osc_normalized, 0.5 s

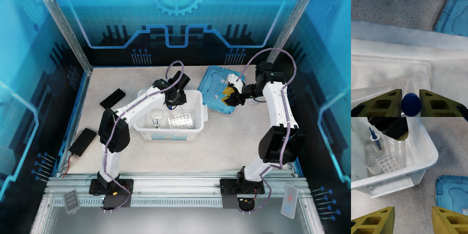R 346 -216 252, 24 75 -62, 95 -31 -1, 33. L 385 -8 162, 43 -19 -88, 6 -97 24, 14. Camera -165 2 959, 50 0 -87, 0 -100 0

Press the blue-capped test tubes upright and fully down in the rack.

[0.000, 0.000, 0.000, 0.000, 0.000, 0.000, 0.29, -0.059, -0.174, 0.035, 0.225, -0.075, -0.042, 0.83]
